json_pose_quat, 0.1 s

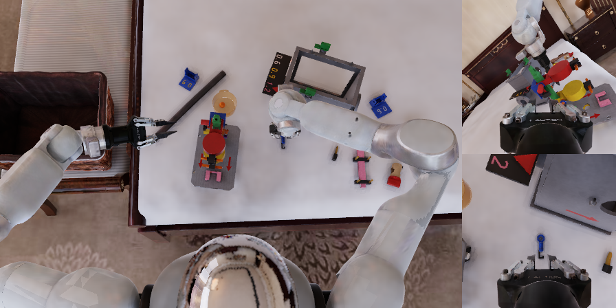R 503 -177 52, 9 -10 -99, -2 -100 9, 22. L 471 160 220, 26 -93 -27, -80 -5 -60, 24. Camera 51 11 1278, 31 -1 -95, 0 -100 1
{"right": {"position": [0.503, -0.177, 0.052], "rotation": [0.048, 0.998, -0.007, 0.046], "gripper": 0.022}, "left": {"position": [0.471, 0.160, 0.220], "rotation": [0.187, 0.442, -0.664, 0.574], "gripper": 0.024}}

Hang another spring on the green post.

{"right": {"position": [0.500, -0.177, 0.050], "rotation": [0.047, 0.998, -0.004, 0.044], "gripper": 0.021}, "left": {"position": [0.480, 0.154, 0.212], "rotation": [0.251, 0.461, -0.650, 0.550], "gripper": 0.025}}
